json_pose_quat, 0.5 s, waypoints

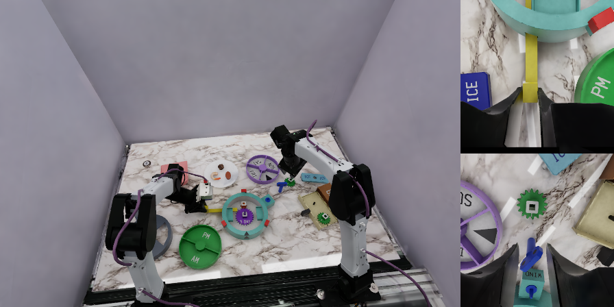R 427 -215 105, 26 -37 -89, -77 -63 4, 33. L 333 152 48, -5 -77 -64, -100 6 0, 15. Camera -100 73 882, 65 -4 -76, -9 -100 -2
{"right": {"position": [0.427, -0.215, 0.105], "rotation": [0.117, 0.881, -0.412, 0.202], "gripper": 0.033}, "left": {"position": [0.333, 0.152, 0.048], "rotation": [0.311, 0.621, -0.658, 0.292], "gripper": 0.015}}

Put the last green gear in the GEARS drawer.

{"right": {"position": [0.446, -0.239, 0.083], "rotation": [0.120, 0.851, -0.465, 0.211]}, "left": {"position": [0.332, 0.118, 0.048], "rotation": [0.311, 0.622, -0.656, 0.294], "gripper": 0.002}}
